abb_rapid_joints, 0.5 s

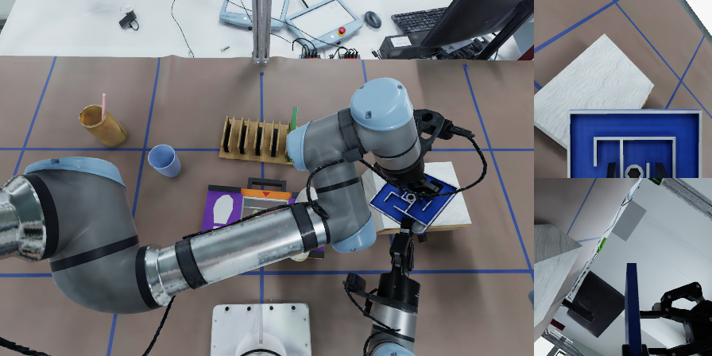R joints -11 -69 120 -203 28 71, 294 -325 240, 95 -32 0, 18 54 82, 13. L joints -26 -171 -54 -124 -124 -41, 364 -341 256, -18 -55 -82, -68 -53 51, 42. Camera 191 -3 820, 35 -2 -94, -2 -100 2
T_ROB_R: MoveAbsJ [-10.8,-68.6,120.1,-203.3,28.2,71.0], vmax, fine, tool0;
T_ROB_R: g_MoveTo 12.6;
T_ROB_L: MoveAbsJ [-25.7,-171.0,-53.6,-124.1,-124.2,-41.1], vmax, fine, tool0;
T_ROB_L: g_MoveTo 41.7;

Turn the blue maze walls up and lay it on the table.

T_ROB_R: g_MoveTo 0.0;
T_ROB_L: MoveAbsJ [-25.5,-171.4,-52.7,-124.7,-124.0,-41.2], vmax, fine, tool0;
T_ROB_L: g_MoveTo 41.5;
